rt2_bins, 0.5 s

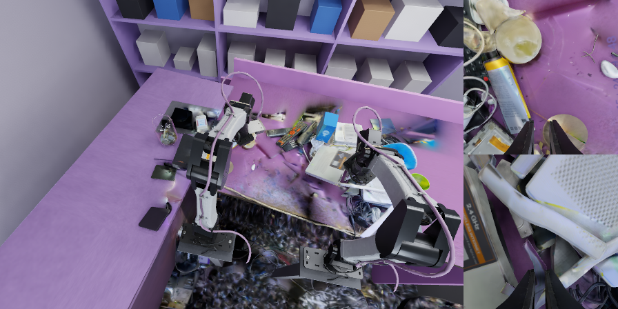R 322 -305 112, 27 -35 -90, -72 -70 6, 7. L 399 165 105, 23 -6 -97, -79 -59 -15, 11. Camera -121 114 831, 52 10 -85, 18 -98 0

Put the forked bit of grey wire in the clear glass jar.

0 129 70 129 113 113 128 255 126 78 101 137 155 95 227
